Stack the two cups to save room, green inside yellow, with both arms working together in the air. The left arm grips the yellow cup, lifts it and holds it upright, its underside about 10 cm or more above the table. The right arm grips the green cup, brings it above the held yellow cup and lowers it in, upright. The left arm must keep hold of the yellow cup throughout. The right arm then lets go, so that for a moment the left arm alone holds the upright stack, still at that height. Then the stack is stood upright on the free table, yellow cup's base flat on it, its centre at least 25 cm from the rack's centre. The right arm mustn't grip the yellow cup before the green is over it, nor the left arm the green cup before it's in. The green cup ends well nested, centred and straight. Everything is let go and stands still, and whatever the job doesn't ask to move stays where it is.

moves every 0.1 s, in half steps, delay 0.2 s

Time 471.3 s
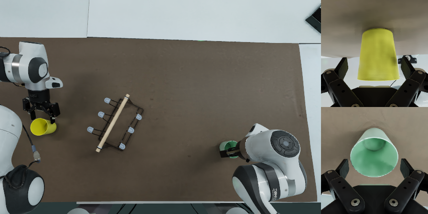C582 R585700227503599484598500519088e602576134 L370705259483556419598498479088e396622209

R498524508 L505504468504496504500
R496524508 L505504468504496504500
R496522508 L505504470506496504500
R496518508 L505502476506496504500
R496516508 L505500480506496504500
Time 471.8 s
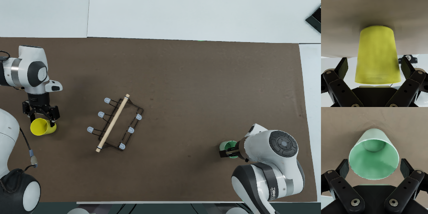C582 R585701227503599484598500519088e602576135 L370706256484556418598498479088e396618208

R498514508 L505500484504496504500
R498512508 L506500488504496504500
R498508508 L506502488504496504500
R498502508 L506502490504496504500
R498496508 L506502490
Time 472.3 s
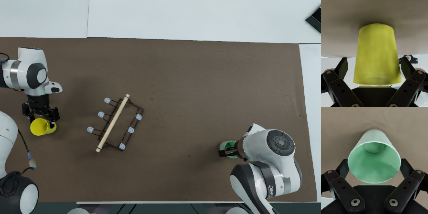C582 R585704227503599483598500520088e601576137 L370706254484556419598499479088e396616206

R498494508 L506500490
R498494504 L506500492
R500496500 L504502496
L504502500
R502498496 L502504502
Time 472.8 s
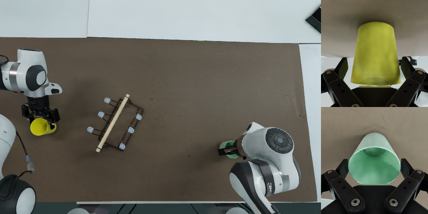C582 R584704228503599484598500520088e601576139 L370705253484557419598501481088e396614205

R502498496 L500502504
R502498496 L500502504
L500502504
L500502504
L502502504
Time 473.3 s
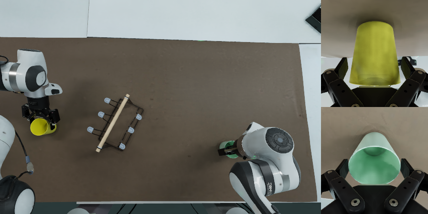C582 R584703228503599483598500520088e601576139 L370705253484557419598501481088e395614205

L502502504
L502502504
L500502504
L500502504
L500502504
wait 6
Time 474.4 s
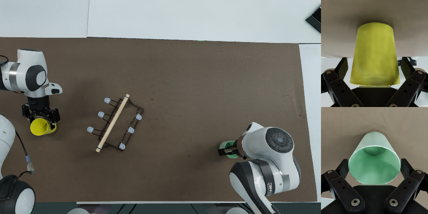C582 R584703228503598483598500520088e601576139 L370706253484557420598501481088e395614205

hold
L502496498
L502496498
R500500500500500500460 L502496496500500498460
R500500500500500500460 L500498498500500498460
R500498500500500500460 L500498498500500498460
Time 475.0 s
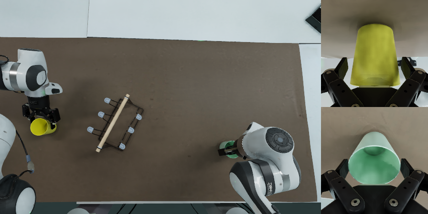C582 R584703228503598483598500519088e601576139 L370706253484557420598500481087e395615205

R500498500500500500460 L500496498500502500460
R498488498500496500460 L506482488500496500460
R496476498500492500460 L509468478500490500460
R492452496500486500490 L522440459500478500490
R486430495502482500490 L532416441502468502490
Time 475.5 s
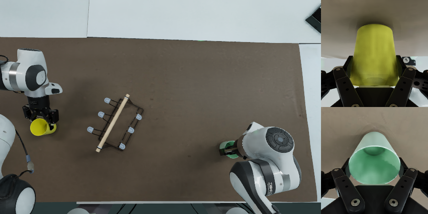C582 R584703228503598482598500520077e601576138 L371705253486557419598499482071e395613204

R478410491502476500490 L549398422502460502490
R471398487504474500490 L560390406502456502490
R463396485504470498490 L576392395502454504490
R459398484504470498490 L586400389502452504490
R461412484504472498490 L584420395502456504490
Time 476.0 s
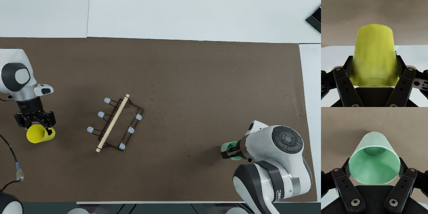C582 R581688227505598482595501532077e602576132 L380688243507556418600498507071e394603196

R463426485504476498490 L580438403502462504490
R467438485502478498490 L575452411500466504490
R478458489502484498490 L555474432500474504490
R476460491502484498490 L558480438502476504490
R472458489502482498490 L564484439502472506490
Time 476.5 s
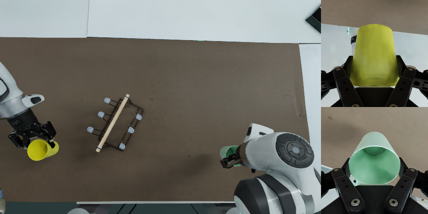C582 R574674225507598484590501544077e603577125 L394674229526556421595499530071e395590180

R465452487502480498490 L576480437502470506490
R472460489502484498490 L560486446504476506490
R469458487502484498490 L564486443504476506490
R467456487502484500490 L572486443504472506490
R461452486502482500490 L584486439504468506490
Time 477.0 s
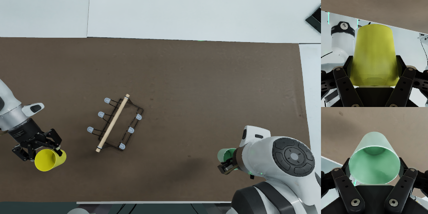C582 R569667223509598484586501551077e604577124 L405670222538555425589499545071e396584169

R467460487502484500490 L566492447504476506490
R463460485502484500490 L568494445504476506490
R461460484502484500490 L576496447504472506490
R455458482502482500490 L588496444502468506490
R463466485502484500490 L570500451502476506490
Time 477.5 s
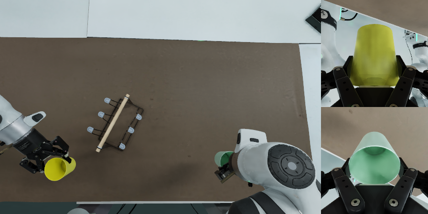C582 R563660221510598485581500559077e604577123 L418666216549555433581499559071e397580157

R459466484502484502490 L574502449504476508490
R457464484502484502490 L580504451504472508490
R451460480500482502490 L592504450502468506490
R459468484500486502490 L572506455502474506490
R453470484500486502490 L572508455502474506490
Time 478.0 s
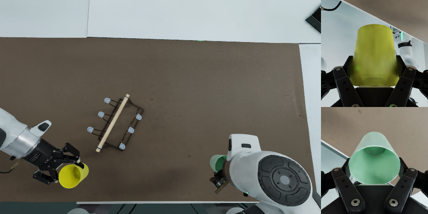C582 R556653219512598487575500566077e604577123 L433664211560555441570500571071e398578144

R449470484500484502490 L578510457504472508490
R443468480500482502490 L590512456502468508490
R451476484498486502490 L572512459502474508490
R447478484498486502490 L572514459502472508490
R443478486496484502490 L577516465504470506490
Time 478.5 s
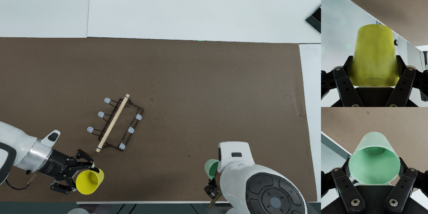C582 R549647216514598489569498572077e603577123 L447663206567555451559500581071e400577131

R435476485496482502490 L587518465504466506490
R442482490496486502490 L567518465502474506490
R440486490496486504490 L567520467502474508490
R435486489496486504490 L571520473502470506490
R429484485496484502490 L585522475502466506490
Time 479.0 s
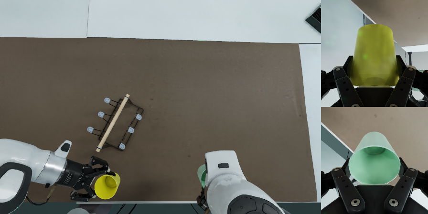C582 R542642213515599491563498578077e602577123 L462664203574555461546500589071e401579120

R441488486496486502490 L565522473502472508490
R437490486494486502490 L563524473502472508490
R435492487494484502490 L565524479502470508490
R427492485494482502490 L575526483502466506490
R437494488496486502490 L557526482502474506490
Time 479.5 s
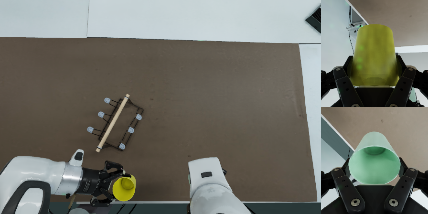C582 R533640210515599492556498583077e601577126 L477666201579555474530501595071e402581111

R435498487496486502490 L557528486502472508490
R433502485496486502490 L560526492502470506490
R427504481496484502490 L572528495502466506490
R439504484496486500490 L552526492502474506490
R437510486496486500490 L552528496500474508490
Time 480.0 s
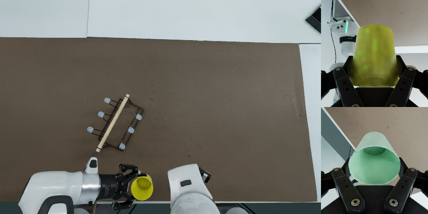C582 R523639207516599493548498588077e598577129 L493668201583555488514501599071e402583106

R439516488496486500490 L550528504500472506490
R439518488496486500490 L554530508500472506490
R444520490498486500490 L554530508500476506490
R454514496500490502490 L538526506498482506490
R458518500500490502490 L520520507498488504490
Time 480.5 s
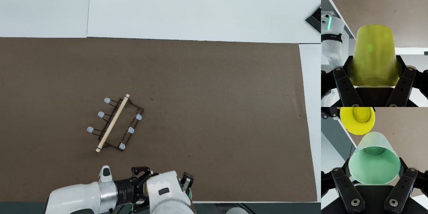C582 R515641203516598492541500591077e596577133 L505671201583556501498500600071e404583105

R462522504502490502490 L506516508498492504490
R462526504502490502490 L498512506498494504490
R464526503502490502490 L496512504
R466526503502490502490 L496510502
R468524503502490502490 L496510500
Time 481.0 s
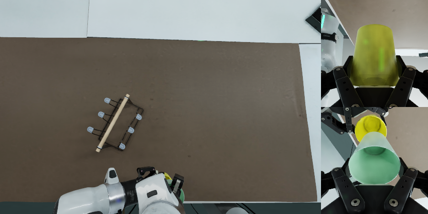C582 R511643202516598492537501593077e594577135 L508673202582557504495501600071e405583107

R470524503504490500490 L498508498
R472524503504490500490 L498506498
R476522505504492500490
R480518507504494500490
R484514509504494500490
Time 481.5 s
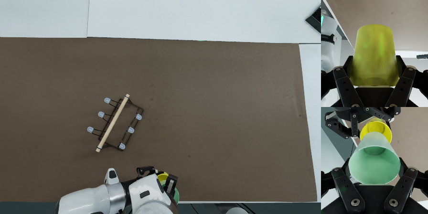C582 R508645200516598492534502594077e593577136 L508674202581558505493501600071e405583108

R486512511506494500490
R486512511506496500490
R486512511506496500490
R488510506
R492508504
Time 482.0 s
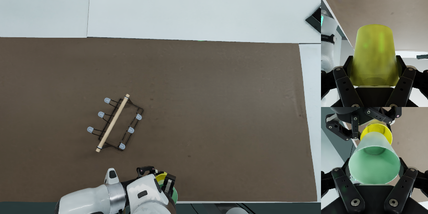C582 R507646201516598493533501594077e592577137 L508674202581558505493501600071e405582108

R496504502
hold
hold
hold
R504504498
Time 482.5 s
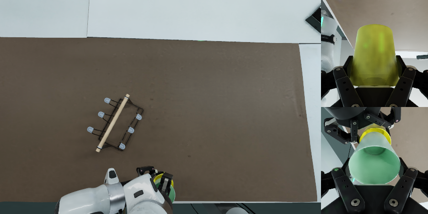C582 R506648202517598494531500595077e592577137 L507674202581558505493501600071e405582108

R508508498
R510510496
R510514496
R510518496
R510514496
R510510496
R508506496
R508504496
R508502496
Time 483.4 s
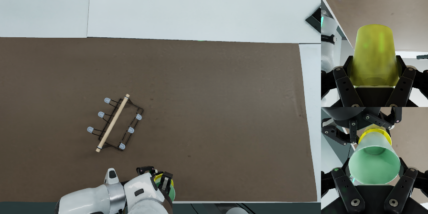C582 R506650202517598494531500595077e592577137 L507674202581558505493501600071e405582108

R508500496
R508498496
R506496498
R504496498
hold
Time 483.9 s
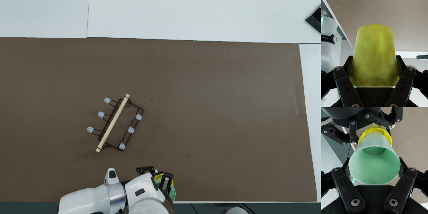C582 R506650201517598495532500595077e592577137 L507674202581558505493501600071e405582108

hold
hold
hold
hold
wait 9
R498508500
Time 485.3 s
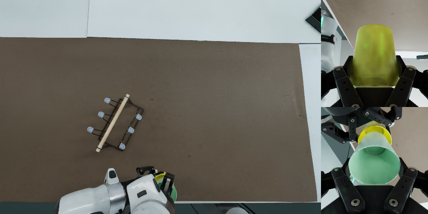C582 R507650201517598495532499595077e593577136 L507674202581558505493501600071e405583108

R498512500
R498516502
R498520502
R498522500
R500522500
R500522500
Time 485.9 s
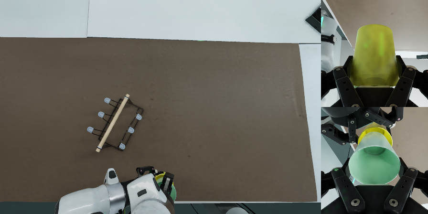C582 R507652201516599495532500595077e593577136 L507674202581558505493501600071e405583107

R498522500
R498520500
R498520500
R498522500
R498520498
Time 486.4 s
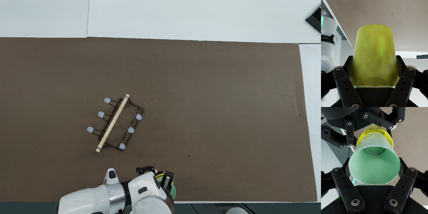C582 R507655201516599495532500595077e593577136 L507674202581558505493501600071e405583107

R498522498
R498522498
R500522498
R500522498
R500524498
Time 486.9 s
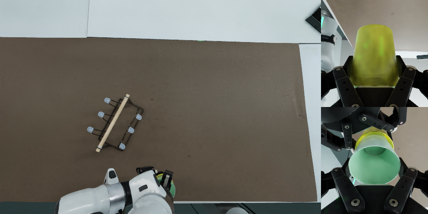C582 R507658201516599494532500595077e593577136 L507674202581558505493501600071e405583107

R502526498 L502496502
R502530498 L504494502
R504534498 L506492502
R500500500500500500490 L506490502
R500500500 L508490502
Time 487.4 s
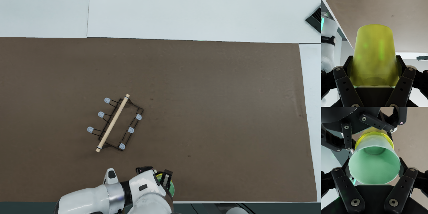C582 R506659201515599495532500595077e593577136 L506675202581559505493501600071e405583107

L508490502
L508490502
R500500500500500500514 L508490502
R500500500500500500512 L508490502
R500500500500500500512 L506492502
R500500498500500500509 L504494500
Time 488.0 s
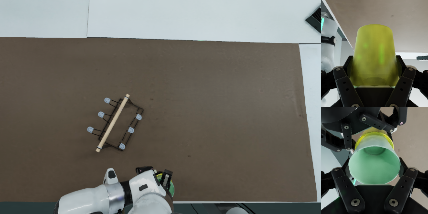C582 R506659202515599495533500595079e593577136 L507675202581558505493501600071e405583107

R498488500 L496510498
R496474500 L490520496
R492444502 L490522496
R488416502 L490520496
R492424502 L494514498
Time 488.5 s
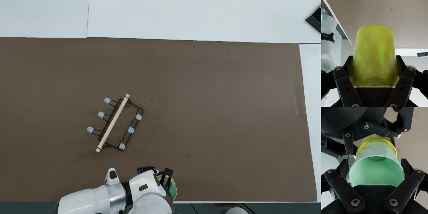C582 R506658202514599495533500594089e593577136 L508672203582557505494500600071e404583107

R498414498 L498508498
R504412494
R508424494
R518422487
R529422481
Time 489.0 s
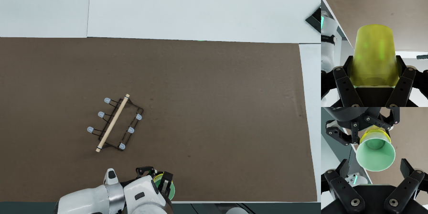C582 R505644201514599495533500595089e593577136 L507674202581558505493501600071e404583107

R539428476
R543436472
R535454479 L504520500
R527470485 L504542500
R520482491 L502572500
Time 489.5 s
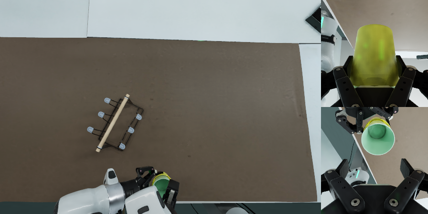C582 R508634198514599495534500594089e594577134 L507674202581558505493501600071e405582108

R516490495 L500594504
R516492495 L500590506
R516492495 L500594510
R514492497 L500588512
R510492498 L503576514
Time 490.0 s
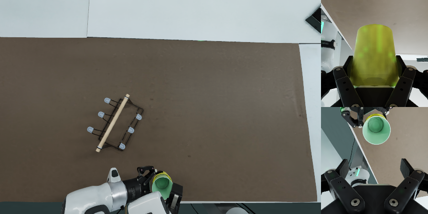C582 R510633198515599495534500594089e595577132 L507687201582557505492503600071e408580116

R506492498 L505566514
R502494498 L507554514
L509544514
L509536514
L509530514
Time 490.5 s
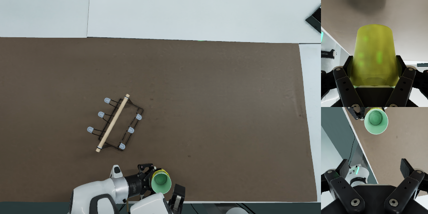C582 R511631197515599495533500595089e596577132 L506699201582558504492503600071e412578128

L509526514
L509524514
L508522512
L508522512
L506522512
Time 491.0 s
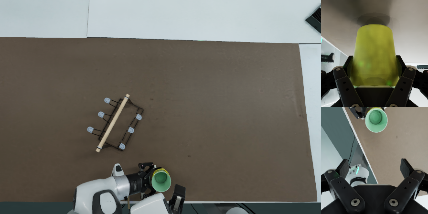C582 R511631197515599495533500595089e596577131 L506703201582558504492503600071e413578134

L506518512
L506512512
L508508512
L508504512
L506504512506502500490
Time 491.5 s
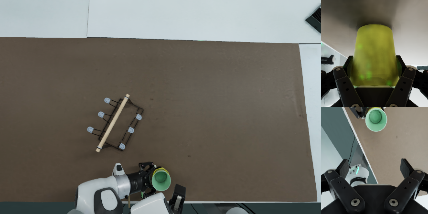C582 R511631197515599495533500594089e596577131 L506706201582558504492503600071e414578138

L506504512506502500490
L504504510
L504504508
L502502504
hold
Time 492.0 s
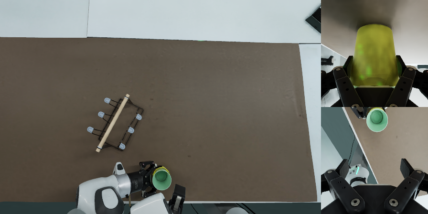C582 R511631197515599495533500595089e596577131 L507706202582557505493501600071e414578139

hold
hold
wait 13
L498502498500500502517
L498500498500500502517
L498500498500500502517
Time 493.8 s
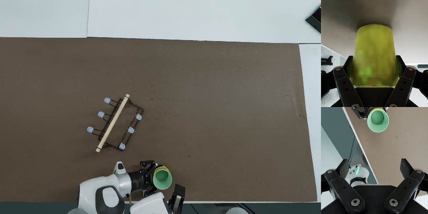C582 R511631197515599495533500595089e596577132 L508706202582557505493501600071e414578140

L500498498500500500512
L496486496
L488478494
L466460493
L448440494
L432416491
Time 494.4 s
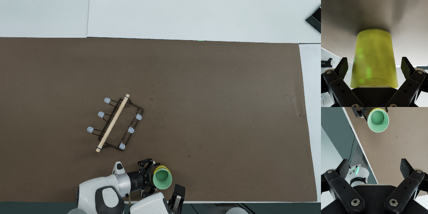C582 R511631197515599495533500595089e596577132 L505707203581559506493500600088e413578137

L423400487
L433396481
L445400474
L465426471
L479452473
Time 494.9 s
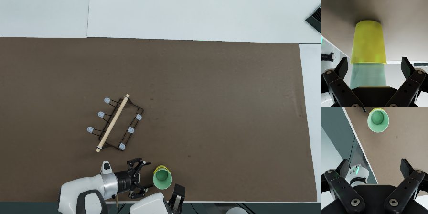C582 R511631197515599495533500595089e596577132 L494695205581558506492500600088e409579122

L487474476
L493484480496504500500
L495488482494504500500
L498486488
L498488490
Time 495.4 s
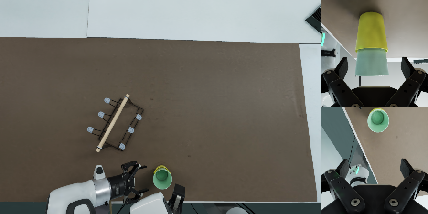C582 R511631197515599495533500595089e596577132 L492690202581558506493500600088e406582110

L498492494
L498496496
hold
hold
hold
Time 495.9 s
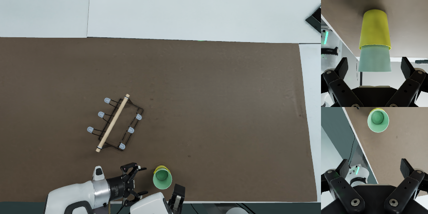C582 R511631197515599495533500595089e596577132 L492688201581558505493501600088e405582109

hold
hold
hold
hold
hold
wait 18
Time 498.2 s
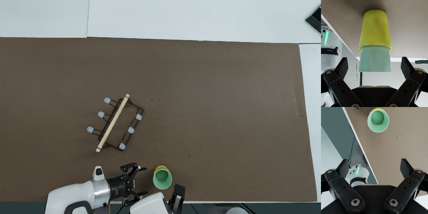C582 R511631197515599495533500595089e596577132 L492689201581558505493501600088e405582109

done
